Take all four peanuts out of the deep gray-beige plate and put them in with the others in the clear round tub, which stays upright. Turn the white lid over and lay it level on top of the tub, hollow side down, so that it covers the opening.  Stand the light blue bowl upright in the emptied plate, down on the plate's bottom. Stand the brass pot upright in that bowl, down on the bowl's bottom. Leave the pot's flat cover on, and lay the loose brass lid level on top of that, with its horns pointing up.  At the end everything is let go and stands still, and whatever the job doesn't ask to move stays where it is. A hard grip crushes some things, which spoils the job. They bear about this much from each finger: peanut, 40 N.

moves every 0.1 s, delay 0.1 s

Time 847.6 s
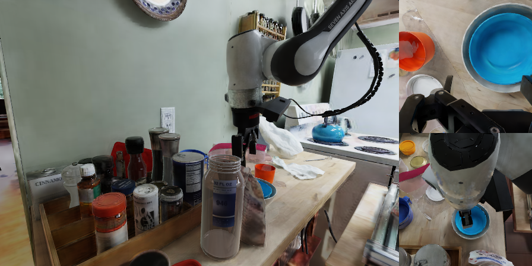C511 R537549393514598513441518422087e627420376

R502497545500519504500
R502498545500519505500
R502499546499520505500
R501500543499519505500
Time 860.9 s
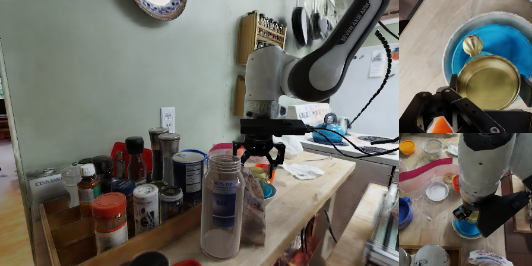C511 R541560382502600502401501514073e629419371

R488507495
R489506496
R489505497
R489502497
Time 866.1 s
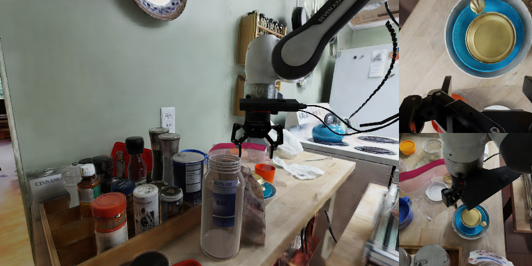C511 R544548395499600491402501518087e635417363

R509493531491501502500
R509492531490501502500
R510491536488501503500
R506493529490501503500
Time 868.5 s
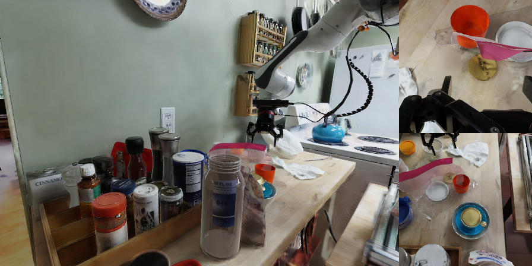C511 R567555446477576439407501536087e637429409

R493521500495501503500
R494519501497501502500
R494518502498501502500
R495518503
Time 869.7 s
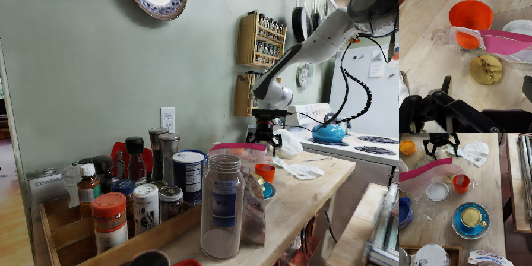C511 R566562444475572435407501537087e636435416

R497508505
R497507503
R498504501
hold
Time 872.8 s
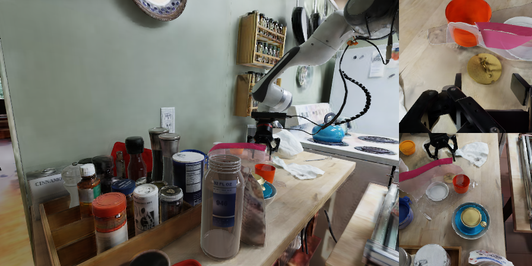C511 R565565442474570434407501538053e634436417

R487510487499500501471
R487511487500500501481
R488513488500500502492
R489511491
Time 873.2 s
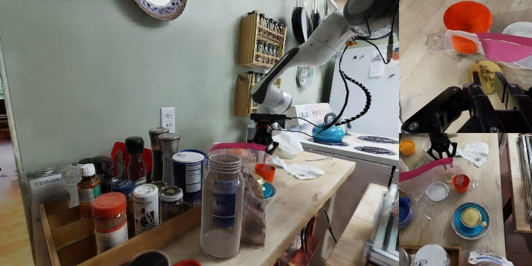C511 R563567439474570434407501538024e634436416

R490511492
R490511493
R490512494
R490513493
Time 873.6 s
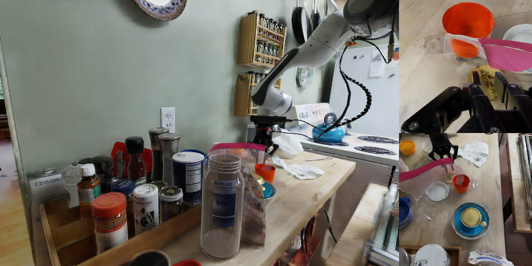C511 R562569436473570434407501538024e633436416

R490513493
R489513493
R490511494
R491509496
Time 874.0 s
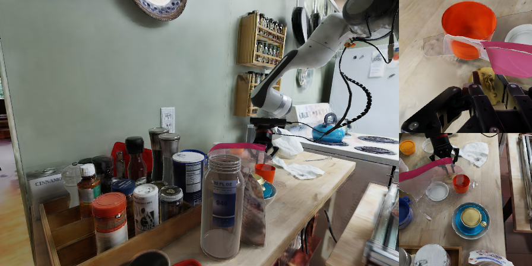C511 R562571434473570434407501538024e632436417

R491507498
R492506500
R492506500
R493505500
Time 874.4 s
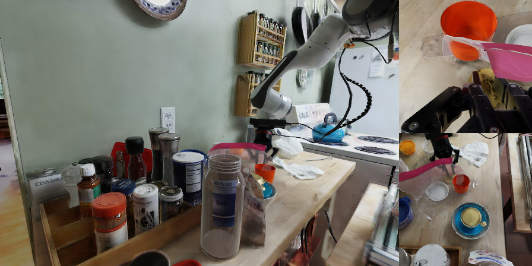C511 R561571434473570434407500538024e632437417

R494504500
R496502502
R497500503
R498499503
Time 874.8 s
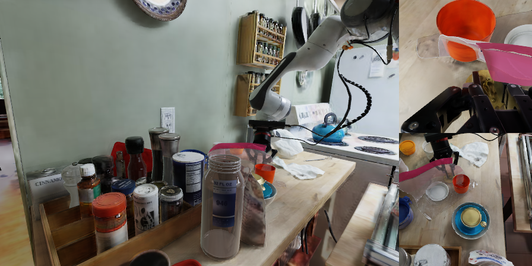C511 R560573434473570434407500538024e632438418

R499499502
hold
hold
R501499499
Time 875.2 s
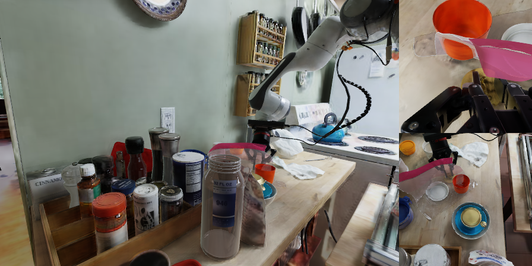C511 R559573434473570434407499538024e632438418

R501499499
R501499499
R501499499
R501499499
R501499499
R501499499
R501499499
R501499499
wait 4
R501500500500500499476
R501500500500500499476
R501500500500500499478
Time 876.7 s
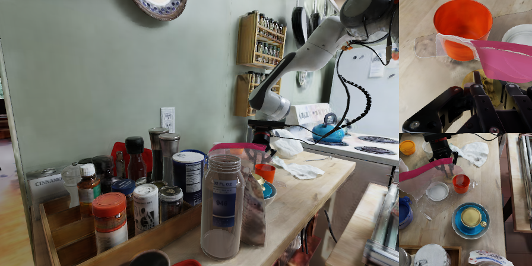C511 R559572434473569433407499537011e632438418

R501500500500500499489
R501500500500500499491
R501500501500500499491
R501500500500500499491
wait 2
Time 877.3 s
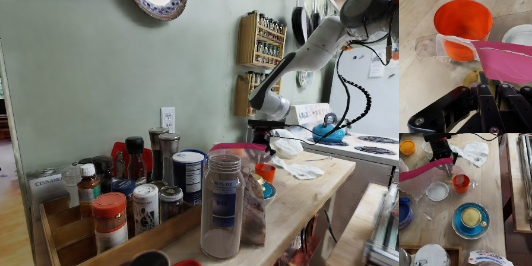C511 R559572434473569433407500538008e632438418

hold
hold
hold
hold
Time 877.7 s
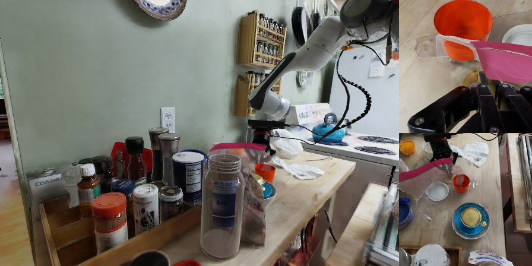C511 R559572434473569433407500538008e632438418

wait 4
R502496505
R503492509
R507482517
R511473524
R520461529
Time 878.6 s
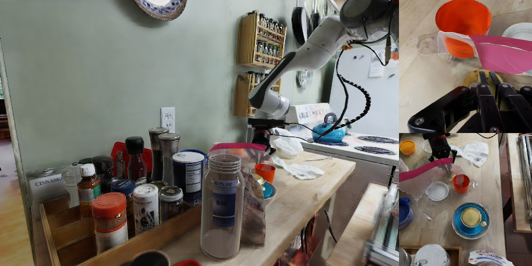C511 R561570437474569433407501537008e633437418

R528452533
R533454524
R535460515
R537469499
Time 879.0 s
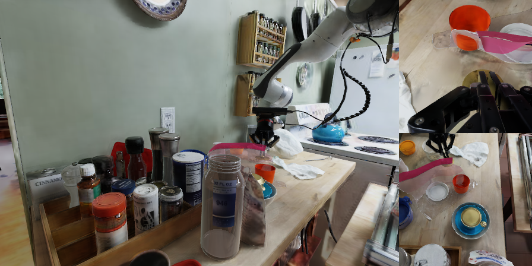C511 R569557446474569433407501538008e636433414

R539475487
R535482482
R532484474
R529484470501499503491
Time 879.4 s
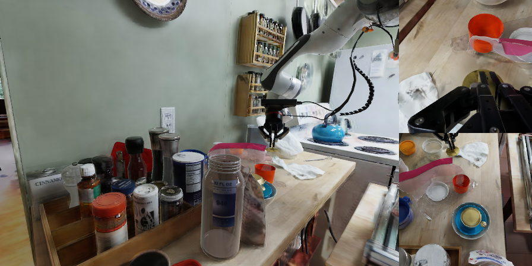C511 R578550444474569432408503538008e639428407

R520485464502499503491
R512486461502500503491
R497488457502500504491
R485490453502500504491
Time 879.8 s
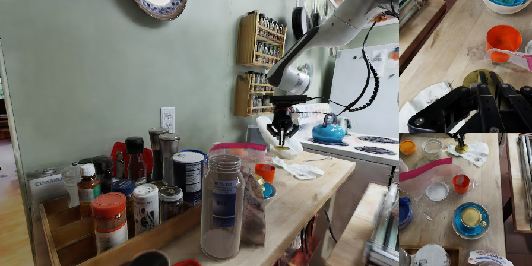C511 R583546436476569432407504537008e640423399

R482494458502500504491
R476497460502500503491
R473501462503501503491
R468503463503503502491
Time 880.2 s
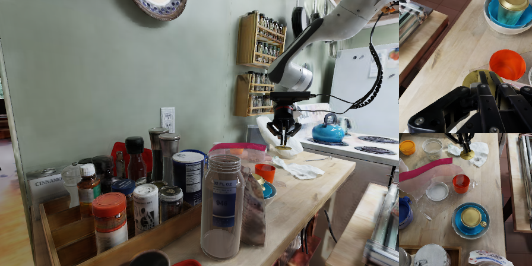C511 R577543424476568431406503535008e639421391

R475504471503503502491
R474504471503503501491
R473503470504504501491
R468503467503504501493
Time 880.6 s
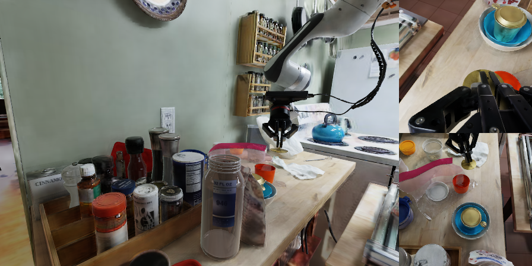C511 R569543414476568430406502534007e638419387

R475504473504503501493
R474504472504503501493
R473504471503504501493
R469503467503504501493
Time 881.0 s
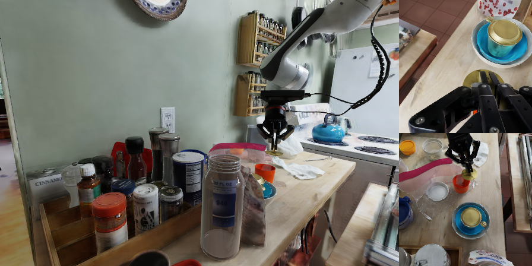C511 R561542405476568431406502534006e636419383

R476504473503504501493
R475504472503503500493
R474504472503504500493
R470504469503504501493
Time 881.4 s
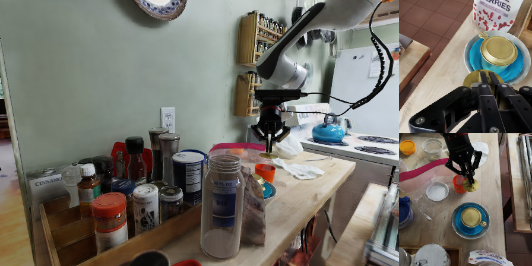C511 R553542396476568431406502534006e635418380

R475504475503504501493
R475506473503503501493
R476507475503504501493
R476507476502504501493
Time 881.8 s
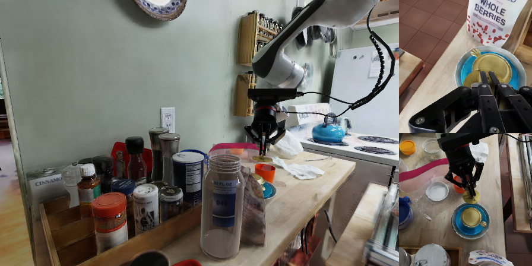C511 R545542387476568431406501534006e633418378

R478508478502504500493
R482508484502504500493
R486513490502504501493
R489517494501504501493
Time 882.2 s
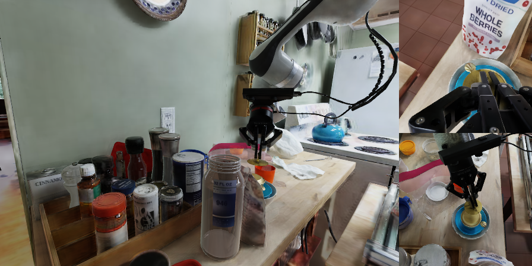C511 R540542381476570432406501534006e632419377

R491519497500504501493
R493519497500504501493
R493518498500503501493
R492517497501503502493
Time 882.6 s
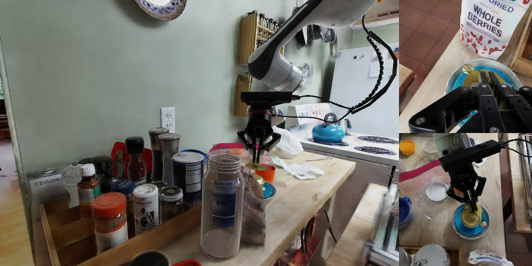C511 R539545380476569432406502535006e631419379

R492516497501503502493
R492515497501502502493
R493512498501502502493
R494510500501502502493
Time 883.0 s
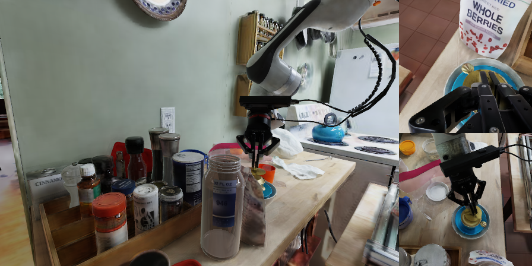C511 R539548379476569432407503536006e630420381

R494508501501502503493
R494506501501502503493
R494506501501502503493
R494505501501502503493
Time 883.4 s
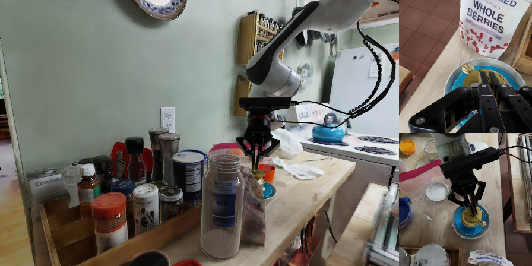C511 R538549379476569432407503536006e629420382

R495505501501501502493
R498504501
R500503501
hold
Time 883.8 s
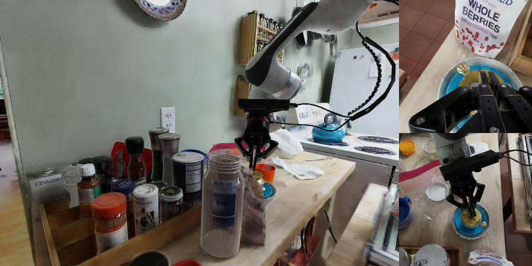C511 R537550379474570433407501537006e629421383

hold
hold
hold
hold
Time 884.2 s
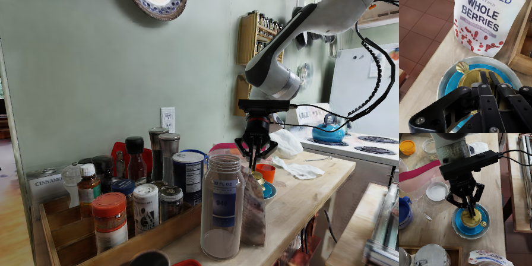C511 R537550380474569433407500537006e629421383

hold
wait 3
R501499500500500500519
R501499500500500500519
R501499500500500500518
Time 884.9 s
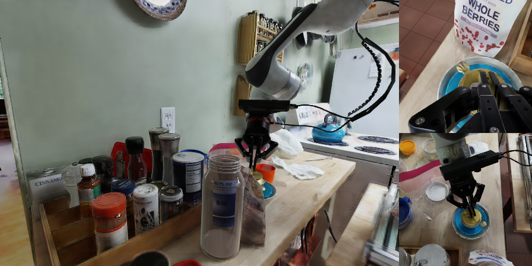C511 R537550379474569433407501537016e629421383

R501499500500500500508
hold
hold
hold
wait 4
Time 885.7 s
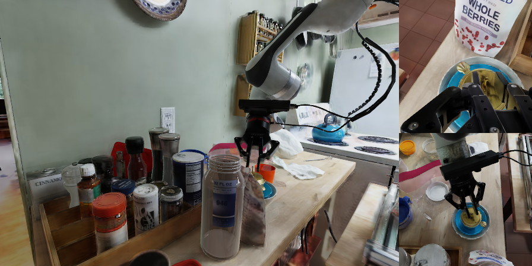C511 R537550379474570433407500537025e629420382

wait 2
R503492507
R506484515
R507479525502497498500
R507476532504493497500
R502484532508486494500
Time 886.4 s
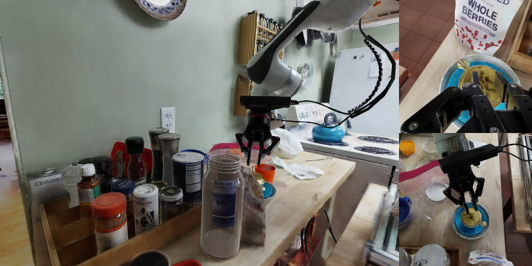C511 R539546384475570434406499535025e630420381

R496492530509483491500
R490501526511481489500
R486507523511480489500
R483512522510480490500
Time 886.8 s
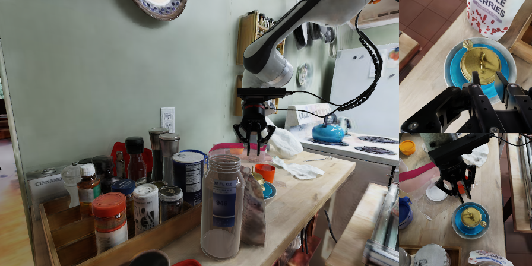C511 R540543392492580440402503517025e629421383

R481514521510480490500
R481516522511480491500
R481516524512480491500
R481516524513480492500
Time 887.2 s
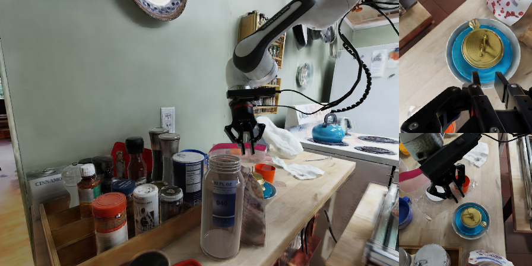C511 R537545398510587451400509496025e624424389

R481516524513480493500
R480517524514480494500
R481517525514480494500
R481517525515480495500
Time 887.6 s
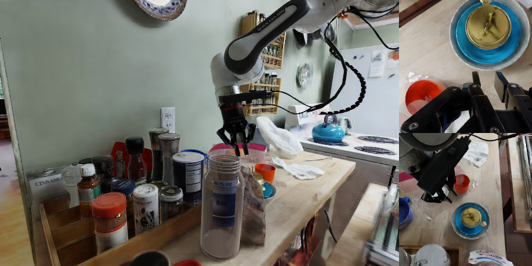C511 R534548403523592467404515477025e618428393

R481518525515481495500
R481518525515481497500
R481518525515480497500
R481519526516480498500
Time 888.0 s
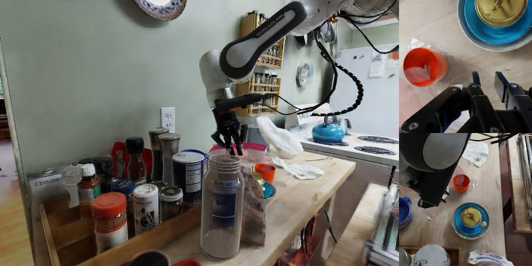C511 R531551409530594486411523460025e614430393

R481520526516479500500
R480521525515479501500
R480522524514480502500
R482520519511483502500
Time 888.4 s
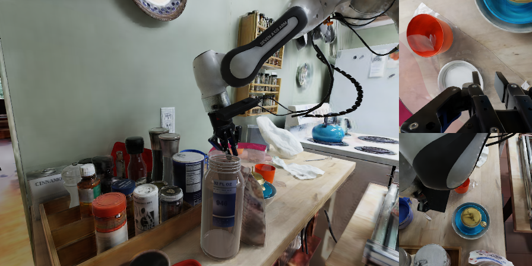C511 R528554416532595507420531448025e611432393

R486521515508487502500
R489521512505489502500
R490521511504491502500
R491521511504492502500
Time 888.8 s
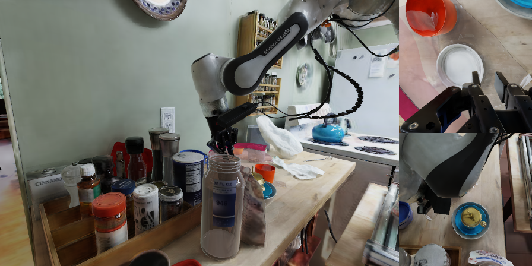C511 R527557419530594516425533443025e609433392

R491520510504492502500
R491520508504492502500
R491519506504493502500
R491516505503494502500
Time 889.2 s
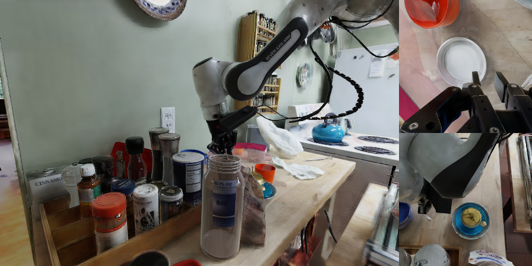C511 R527559421528594520427534441025e609433393

R492514503502495502500
R492512503502496502500
R492511503501497502500
R492511503501497502500
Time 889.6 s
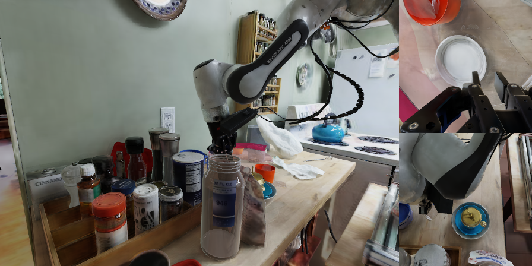C511 R527560421528594520428534440025e608434393

R492511502501497501500
R493510501501497501500
R495508500
R496504500
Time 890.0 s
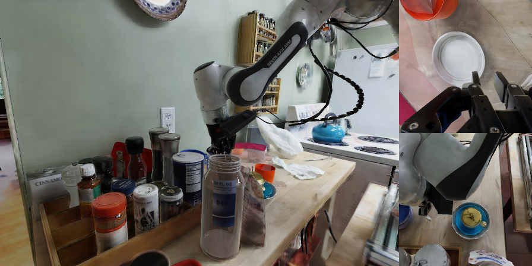C511 R525562421526594522429534438025e607434393

R498501501
R498499502
R498498501
R498498501
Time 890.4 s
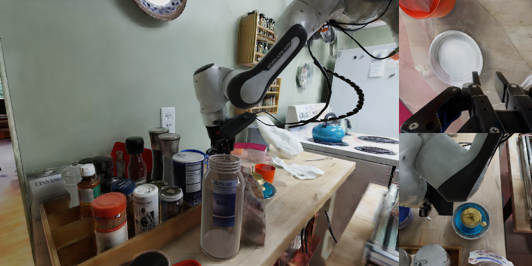C511 R525563422526594522429534438025e607435393

hold
hold
hold
hold
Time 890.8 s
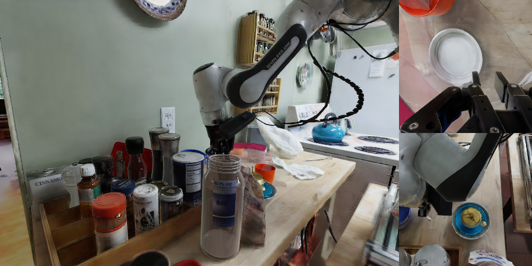C511 R524563422525594522429534438025e607435394

hold
R506510500
R510518500
R513524500
R511520499
R510518500
R507515501
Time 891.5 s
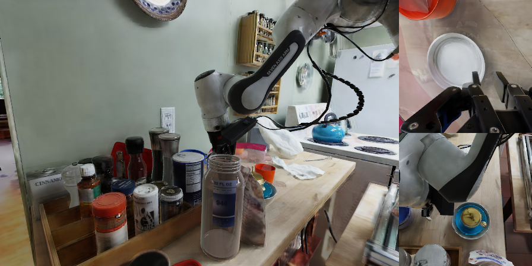C511 R527569422527594522430534437025e605436395

R506513501
R506513501
R506512500
R505511500
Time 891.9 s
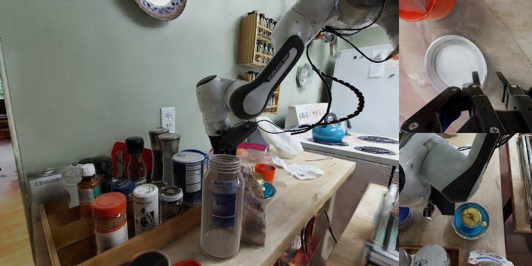C511 R528572423527594522430534437025e605438396

R505511500
R505510500
R504508500
R504505499
